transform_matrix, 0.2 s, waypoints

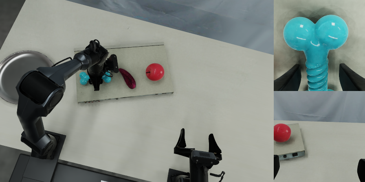R 178 -251 196, 96 14 -24, 13 -99 -5, 100. L 319 191 59, -6 10 -99, -92 -40 1, 50. Camera -1 6 953, 34 -1 -94, 28 -96 11
right matrix: 0.242 0.129 0.962 0.178 -0.022 -0.990 0.138 -0.251 0.970 -0.055 -0.237 0.196; gripper: 0.100
left matrix: 0.393 -0.918 -0.055 0.319 -0.912 -0.396 0.102 0.191 -0.116 0.010 -0.993 0.059; gripper: 0.050

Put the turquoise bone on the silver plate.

left gripper: 0.010
